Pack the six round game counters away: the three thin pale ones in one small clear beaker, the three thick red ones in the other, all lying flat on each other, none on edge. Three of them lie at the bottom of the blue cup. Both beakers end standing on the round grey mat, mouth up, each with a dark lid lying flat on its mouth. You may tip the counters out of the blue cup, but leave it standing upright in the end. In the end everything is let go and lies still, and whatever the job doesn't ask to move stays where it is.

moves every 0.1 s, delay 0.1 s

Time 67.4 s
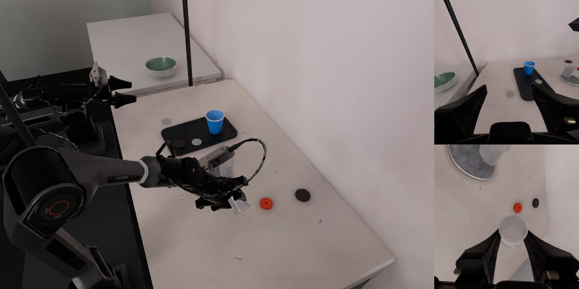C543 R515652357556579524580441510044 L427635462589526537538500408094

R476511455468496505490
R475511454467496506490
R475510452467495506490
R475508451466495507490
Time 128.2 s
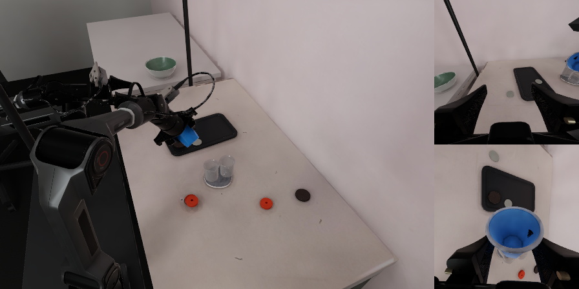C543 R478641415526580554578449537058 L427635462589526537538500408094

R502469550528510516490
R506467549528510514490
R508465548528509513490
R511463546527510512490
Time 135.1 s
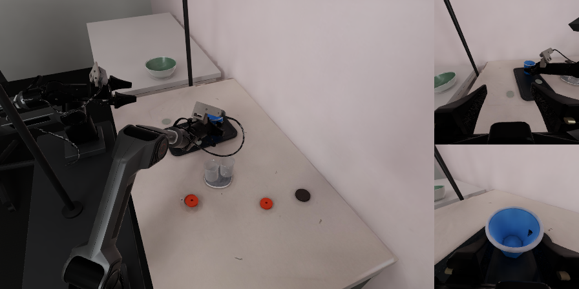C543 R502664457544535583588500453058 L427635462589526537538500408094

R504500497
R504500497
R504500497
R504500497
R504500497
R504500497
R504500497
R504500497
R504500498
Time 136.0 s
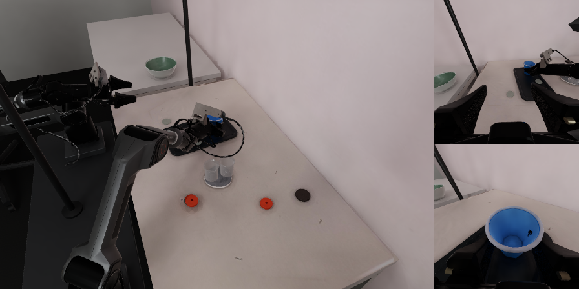C543 R502665457544534583588500453058 L427635462589526537538500408094

R504500498
R504499498
R504499498
R504500498
R504500498
R504500498
R504500498
R504500498
R503500498
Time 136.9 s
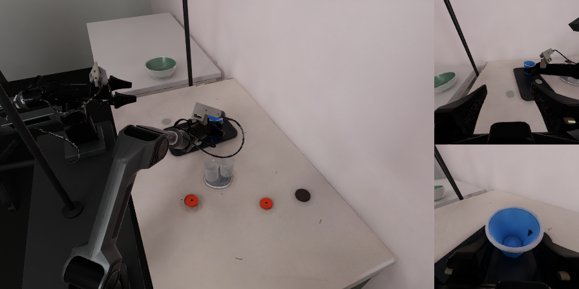C543 R502665457545533583588500453058 L427635462589526537538500408094

R502501499
hold
hold
hold
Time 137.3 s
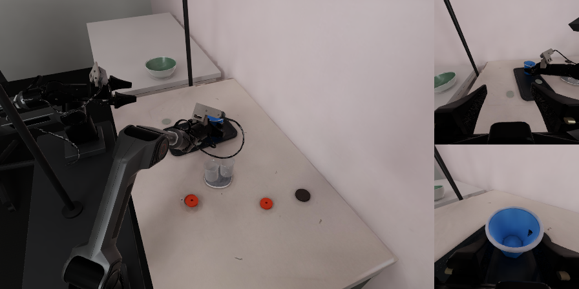C543 R502665457545533583588500453058 L427635462589526537538500408094

R502499499
hold
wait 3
R499503500500499501490
R498505501499498502490
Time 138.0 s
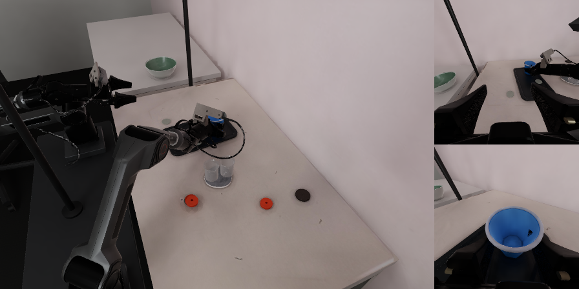C543 R503665456545533583588500452058 L427635462589526537538500408094

R498506501
R498506500
R499506500
R499506500
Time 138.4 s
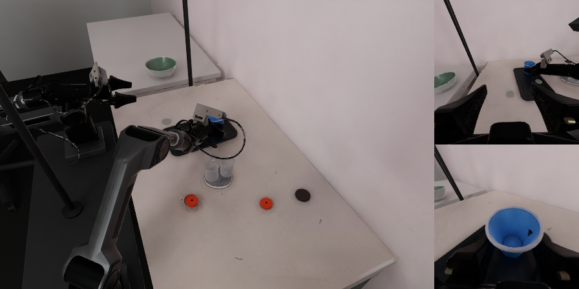C543 R503665457544533584588501453058 L427635462589526537538500408094

R499506500
R499506500
R499505500
R499505500
R499506500
R499505500
R499505500
R499506500
R499506500
R499505500
R499505500
R500506500
R500506500
R499505500
R499505500
R499506500
R499506500
R499505500
R499505500
R499506500
R499505500
R499505500
R498509500497500502490
R497511500496500502490
R497513500495500502490
R497512500496499502490
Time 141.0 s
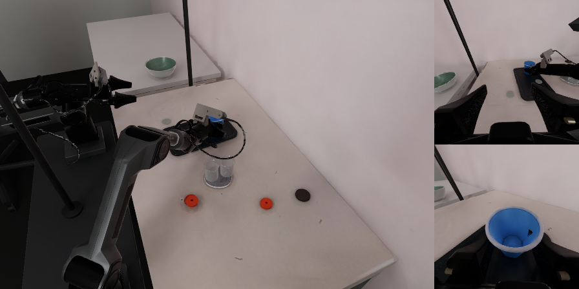C543 R503665457544533583588501453058 L427635462589526537538500408094

R496512500496499502490
R496512500496499503490
R496512500496499502490
R496512500496499502490
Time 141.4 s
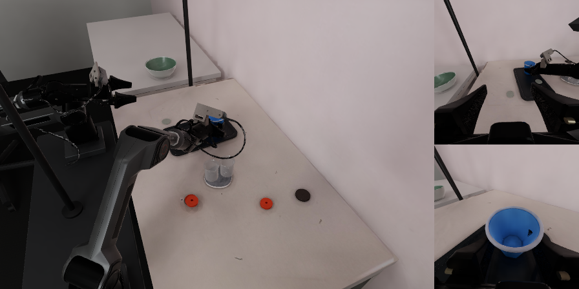C543 R503665457544534583588501453058 L427635462589526537538500408094

R496512500496499502490
R496512500497499502490
R496512500497499502490
R496511500497499502490
R496512500496499502490
R496512500496499502490
R496512500496499502490
R496512500497499502490
R496511500497499502490
R496511500497499502490
R496512500496499502490
R496512500496499502490
R496512500496499502490
R496512500497499502490
R496512500497499502490
R496511500497499502490
R496512500496499502490
R496512500496499502490
R496512500496499502490
R496511500497499502490
R496512500497499502531
R496512500497499502531
R496511500497499502522
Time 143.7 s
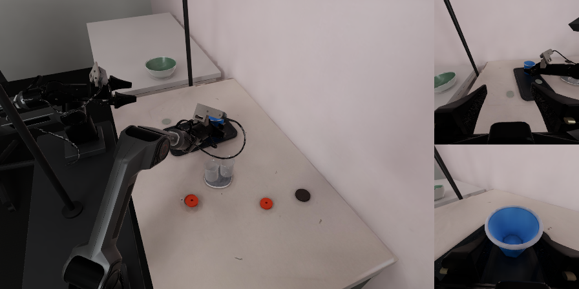C543 R503667456544535583588501453084 L427635462589526537538500408094

R497506500
R497503501
R498502501
R498502501
R498502501
R498502501
R498502501
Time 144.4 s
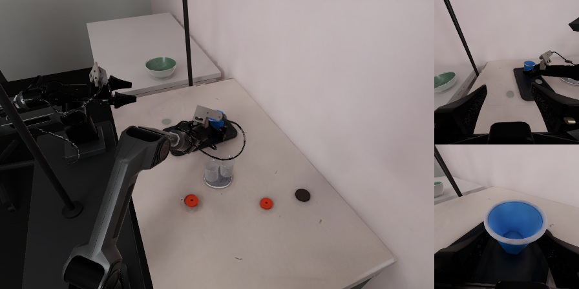C543 R502668456543536583589501454088 L427635462589526537538500408094

R498501501
R492484488
R486467474
R487452467
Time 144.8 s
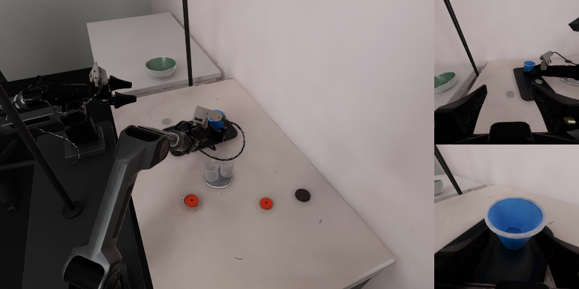C543 R501668454542539582589501454088 L427635462589526537538500408094

R492443468501501500500
R507456471499502503465
R520474472496503506465
R526490473494503508479
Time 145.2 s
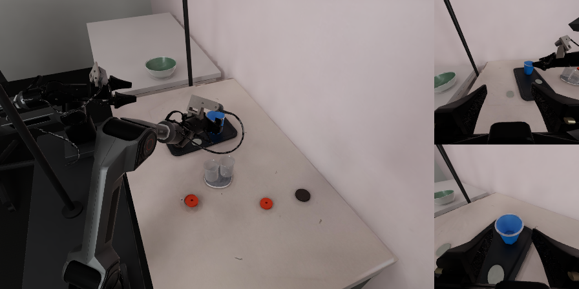C543 R500649444542539582589502454057 L427635462589526537538500408094

R530499470492504509500
R530502469491504509500
R530501468491505509500
R520500478494504506500
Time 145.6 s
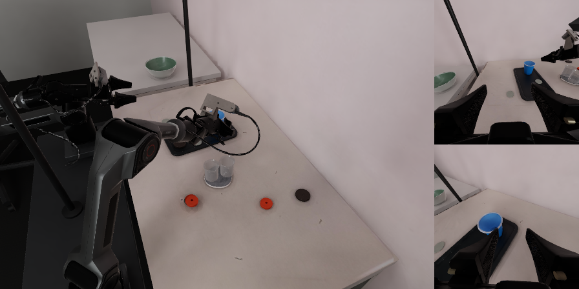C543 R510648435542549577586506449054 L427635462589526537538500408094

R520499477494504506500
R521500473493505507500
R524501468492506508500
R518500476494505506500
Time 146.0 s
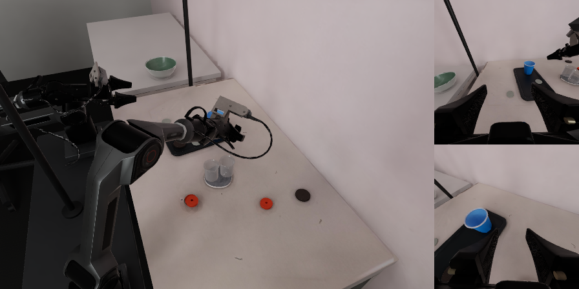C543 R518648424542558570583508444054 L427635462589526537538500408094

R517501474494505506500
R517502470493506507500
R519503465491506509500
R515503474493505507500
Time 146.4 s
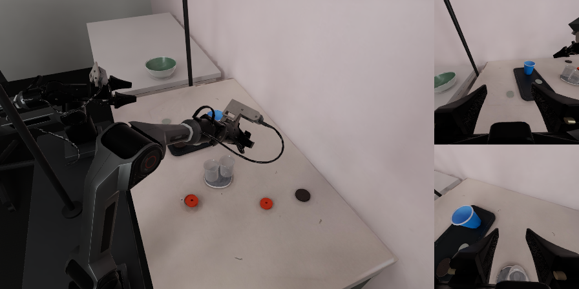C543 R523648416542565563579508439054 L427635462589526537538500408094

R513503472493506507500
R513504468492507508500
R514505462490508509500
R511504471492506507500
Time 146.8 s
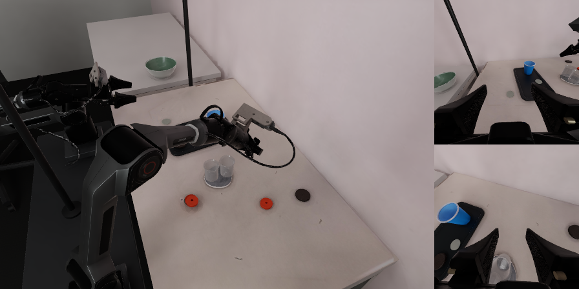C543 R529648406542572555574507433054 L427635462589526537538500408094

R510505469493507507500
R510506465492508508500
R510507460491509509500
R506507470493507508500
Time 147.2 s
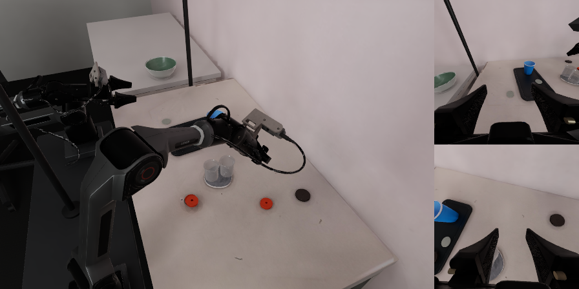C543 R533647396542578546568506427054 L427635462589526537538500408094

R505507468492508508500
R506509463491509509500
R506509458490510509500
R506520459491508509500
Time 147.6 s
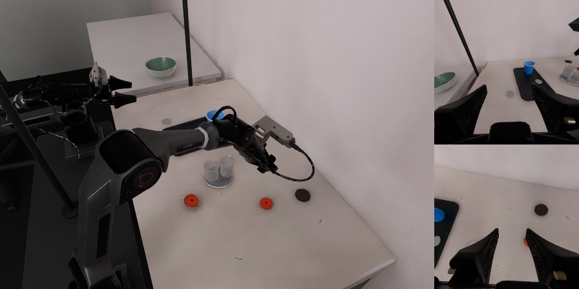C543 R537647383541584534560503420054 L427635462589526537538500408094

R505529464493507508500
R502533471494505507500
R498538480495502506500
R497539487496501506500
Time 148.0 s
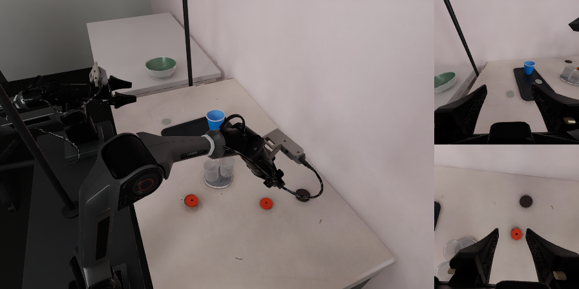C543 R540651374541586529554502416054 L427635462589526537538500408094

R496538492496500505500
R495536494496499506500
R494533494497499505500
R494530494497500505500
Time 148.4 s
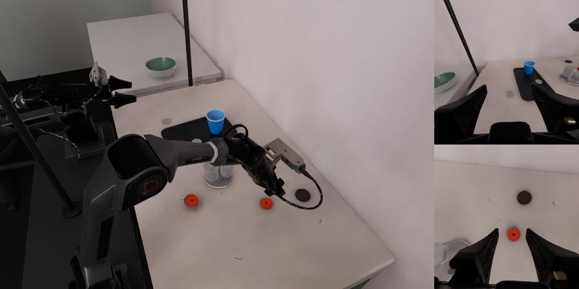C543 R541658372542587528554501416054 L427635462589526537538500408094

R493528494497500506500
R493527495497500506500
R493527494497500506500
R493527494497500506500
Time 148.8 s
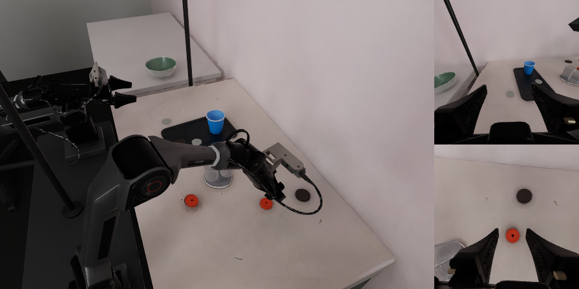C543 R542661372542586528554501416054 L427635462589526537538500408094

R492525495497500506500
R492522495497500506500
R491520496497500506500
R491519496497500506500
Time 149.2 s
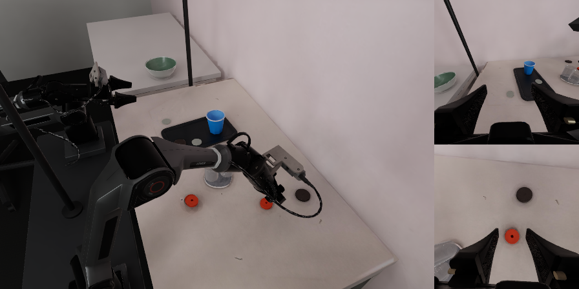C543 R542662372542587528554501416054 L427635462589526537538500408094

R491519496497500506500
R491519496497500506500
R491519496497500506500
R492516496497500505500
R494510497498500504500
R496505498
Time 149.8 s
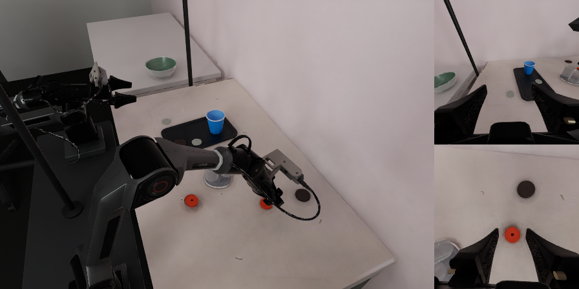C543 R541666371539588526554501416054 L427635462589526537538500408094

R497502498
R497502498
R497502498
R497502499
R497502498
R497502498
R497502499
R497502499
R497502498
R497502498
R497502499
R497502498
R497502498
R497502499
R497502499
R496511497
R495518495499501503500
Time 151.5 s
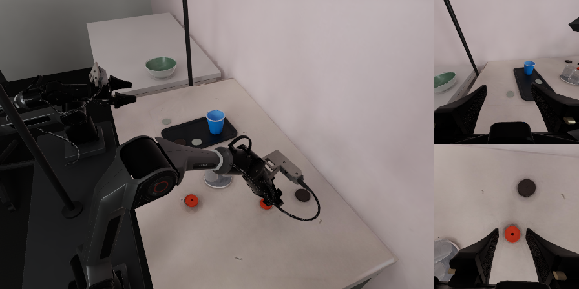C543 R540666371538589526554501416054 L427635462589526537538500408094

R495522495500501503500
R497520497
R498516498
R498512499
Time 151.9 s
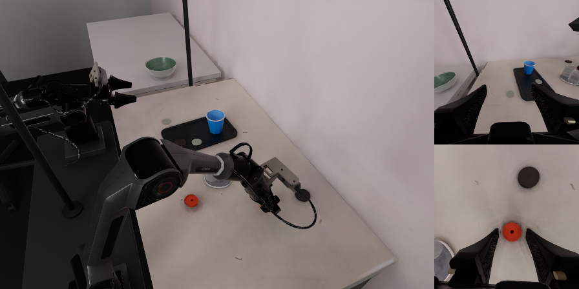C543 R539673369537590525554502416054 L427635462589526537538500408094

R498510499
R497509498
R496509498
R494512496
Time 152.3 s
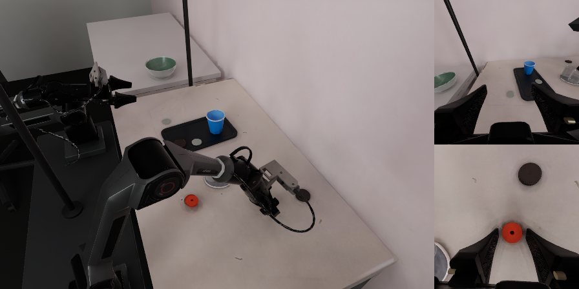C543 R539674369538589526554502416054 L427635462589526537538500408094

R493513496
R493513495498501503500
R493512495498501504500
R493512495497500504500
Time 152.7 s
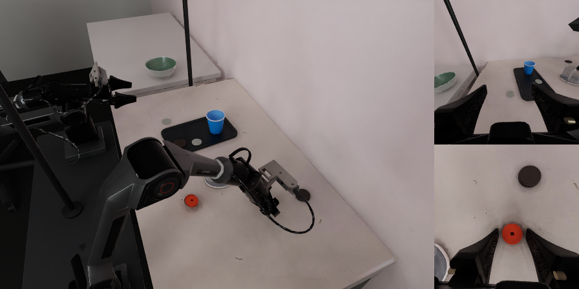C543 R540674370539588527554502416054 L427635462589526537538500408094

R493512495497500504500
R493512495498500504500
R492512495498500504500
R493513495497501504500
R493512495498501504500
R493512495498501504469
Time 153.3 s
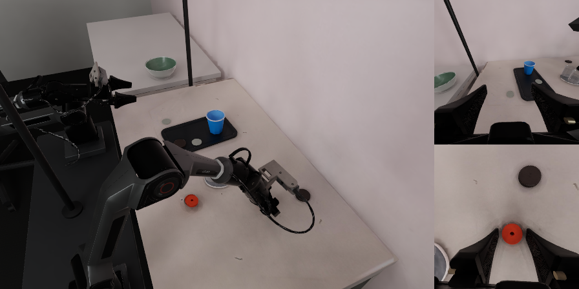C543 R540674370539588527554502416054 L427635462589526537538500408094

R492512496498501504469
R492512496498501504483
R491513497498500504488
R491513497498500504488
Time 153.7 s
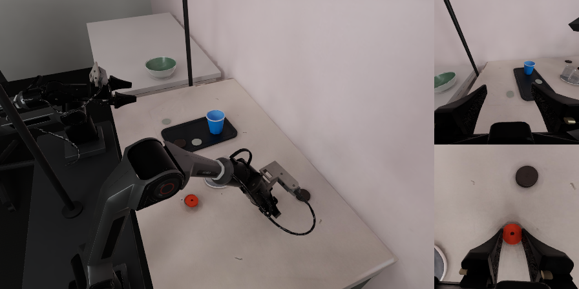C543 R540674369540588527553502415036 L427635462589526537538500408094

R491512497498500504488
R491512497498500504490
R491512497498500504490
R491512497498500504490
R491512497498500504490
R491512497498500504490
R492512497498500504490
R492512497498500504490
R492512497498500504490
R493487501500500502490
R495462505501499500490
R486447508501496500490
R481434513502493498490
R472446517502491497490
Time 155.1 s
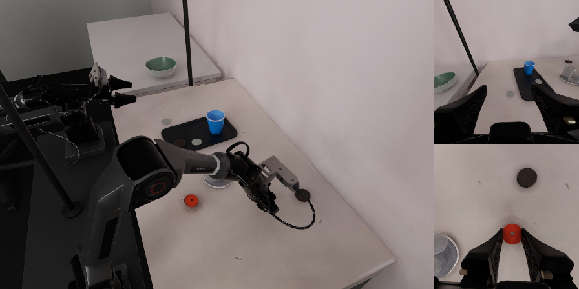C543 R537666369537589526555502416036 L427635462589526537538500408094

R465464518501489498490
R465480517500490500490
R462489515500490501490
R460490516500490501490
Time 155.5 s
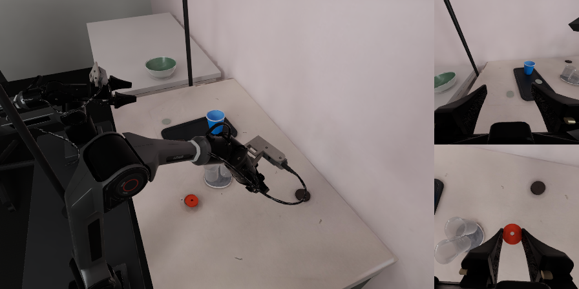C543 R526655374535588531565502424036 L427635462589526537538500408094

R460490516500490500490
R459490518500490500490
R459491518500490500490
R461492516500491500490
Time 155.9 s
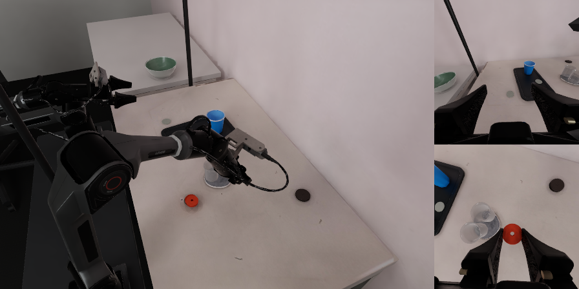C543 R514653379531588535572502431036 L427635462589526537538500408094

R463493515500491500490
R467494513500492500490
R471495511500493500490
R476496509500495500490
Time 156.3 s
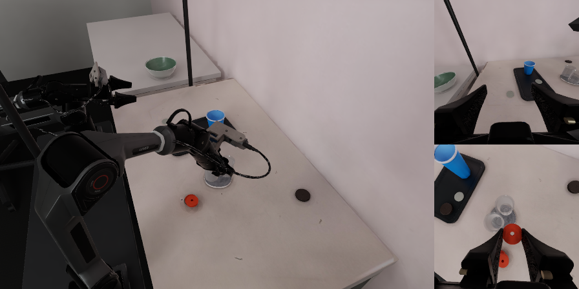C543 R501651385527588539579502439036 L427635462589526537538500408094

R482497507499496500490
R486501506499497500490
R490504504
R491506504499498500490
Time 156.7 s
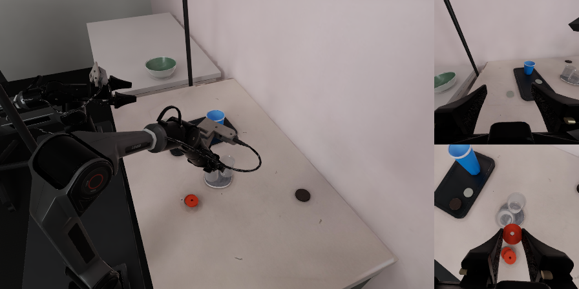C543 R496651386526588539582502442036 L427635462589526537538500408094

R493505504
R494505506501498499490
R494505506
R494505506501498499490
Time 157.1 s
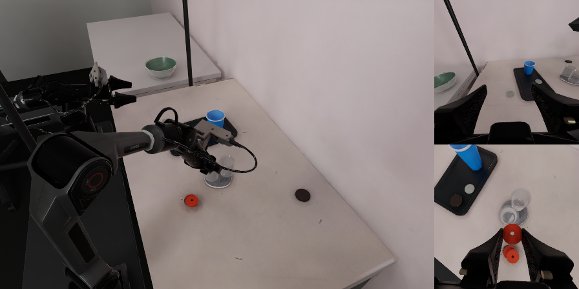C543 R494653387525588539582502443036 L427635462589526537538500408094

R496503505
R498502504
R500501503
R500501503
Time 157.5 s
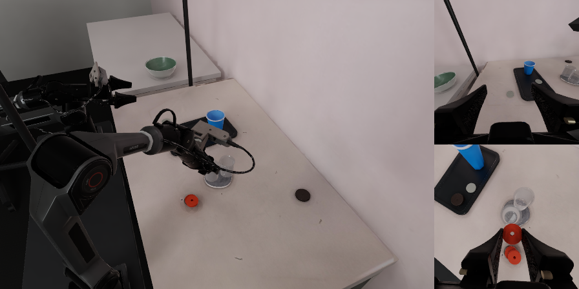C543 R493653387525588540583502444036 L427635462589526537538500408094

R500501503
R500500503
R500500503
R500501503
R500501503
R500501503
R500500503
R500501503
R500501503
R500501503
R500501503
R500501503
R500501502
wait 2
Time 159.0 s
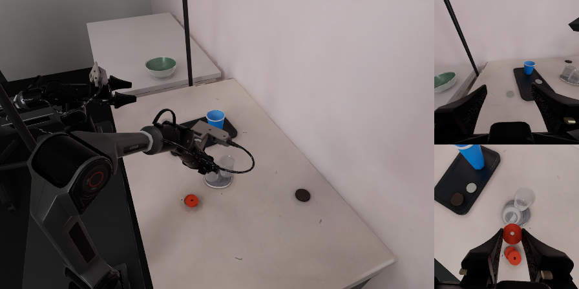C543 R493654387525588540583501444036 L427635462589526537538500408094

hold
R504501507
R507502512
R509501514
R508500513
R507500511
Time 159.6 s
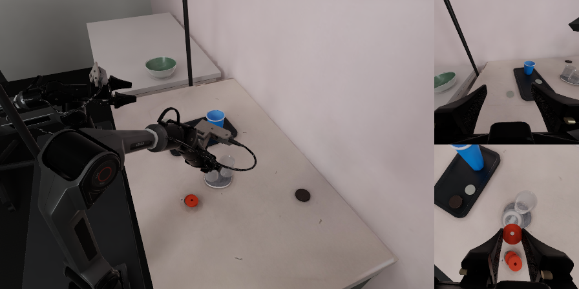C543 R495655390525588540583501444036 L427635462589526537538500408094

R506500509
R506499509
R506499509
R506498509
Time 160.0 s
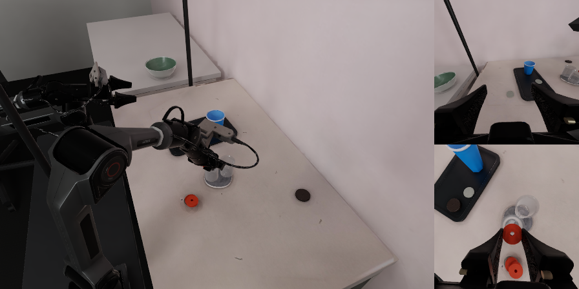C543 R497657393525589539583501444036 L427635462589526537538500408094

R504497506
R503496503
R502495502
R502495502
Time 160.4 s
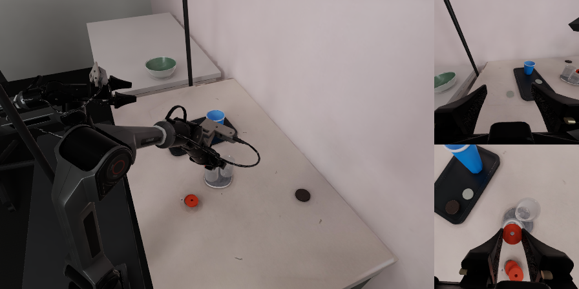C543 R498657395525589539583501444036 L427635462589526537538500408094

R502495502
R502495502
R502494502
R502495501
R501497500
R501497500
R501497500
R501497500
R501497500
R501497500
R500498499
R500498499
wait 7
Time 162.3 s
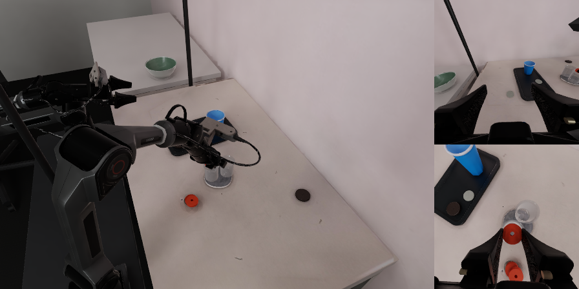C543 R498657395525588540583502444036 L427635462589526537538500408094

hold
hold
hold
R501501499
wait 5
R501500499
hold
hold
hold
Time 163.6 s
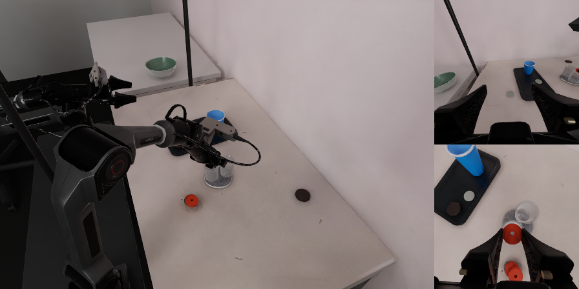C543 R498656395525588540583501445036 L427635462589526537538500408094

hold
hold
R501500499500500501514
R500500500500500500513
R500500500500500500508
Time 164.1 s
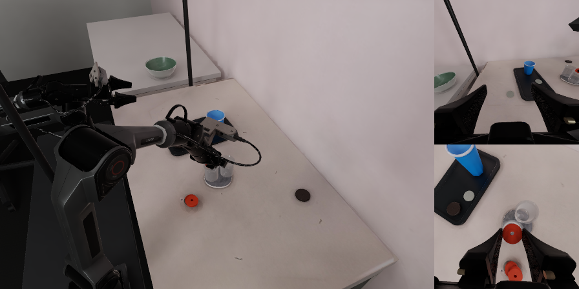C543 R498656395525588540583502445043 L427635462589526537538500408094

hold
hold
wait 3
R496489494499500501500
R492478487498500501500
